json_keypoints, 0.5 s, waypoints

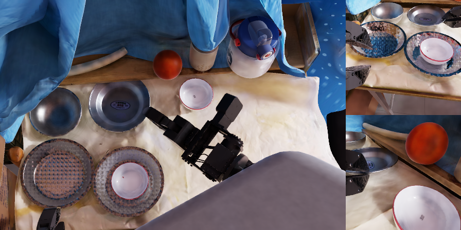R 465 7 28, 73 46 -51, -32 -43 -85, 4. L 263 246 73, 61 -13 -78, -77 11 -62, 31. Camera 139 28 887, 33 -9 -94, -26 -97 0
{"right": {"points": [378.2, -48.7, 88.5, 469.2, 12.1, 37.8, 461.7, 1.8, 17.6]}, "left": {"points": [189.7, 261.2, 166.5, 243.4, 248.8, 56.9, 282.9, 243.3, 88.8]}}

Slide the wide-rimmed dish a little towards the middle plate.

{"right": {"points": [370.3, -49.9, 96.2, 460.0, 9.5, 42.1, 453.4, 0.7, 25.4]}, "left": {"points": [190.1, 260.6, 166.6, 244.1, 248.1, 57.3, 283.0, 242.7, 88.6]}}
